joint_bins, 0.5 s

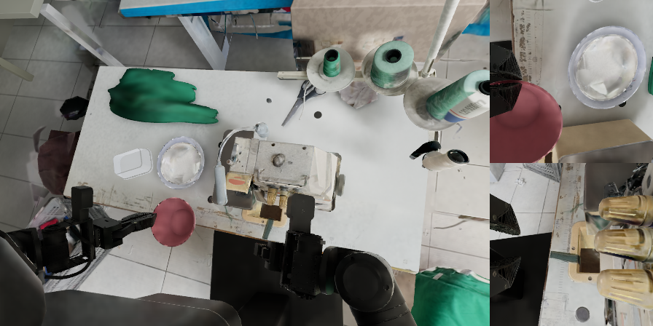R joints 38 -26 8 -129 -94 61 -52, 82 -79 126, 0 43 -90, -12 -90 -42, 29. L joints 72 69 12 -131 74 18 15, 151 261 128, 31 -34 -89, -16 -94 30, 2. Camera 154 -211 858, 20 26 -94, 5 -96 -26

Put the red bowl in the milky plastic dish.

128 128 128 128 128 128 128 80 99 147 124 144 153 135 123 0
